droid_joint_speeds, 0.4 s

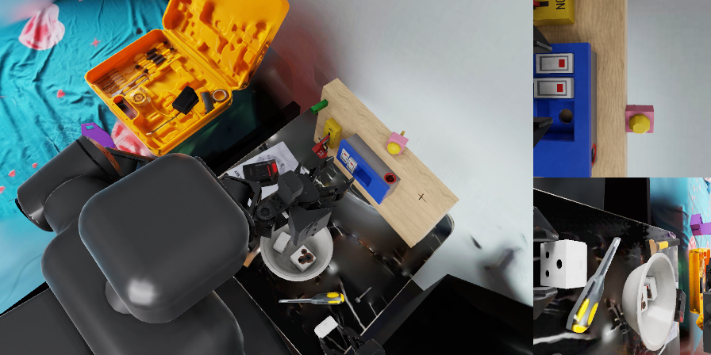R joints -21 -76 81 -101 -32 -28 31, 235 -199 19, 6 86 -50, 100 -7 -1, 43. L joints -9 30 -55 -112 25 2 52, 480 44 164, 100 -10 0, -10 -100 0, 61. Camera 33 -205 1086, 30 34 -89, 75 -66 0

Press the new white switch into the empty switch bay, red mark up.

[0.00, 0.00, 0.00, 0.00, 0.00, 0.00, 0.00, 1.00, 0.01, 0.16, 0.11, -0.02, 0.11, -0.08, -0.10, 0.41]
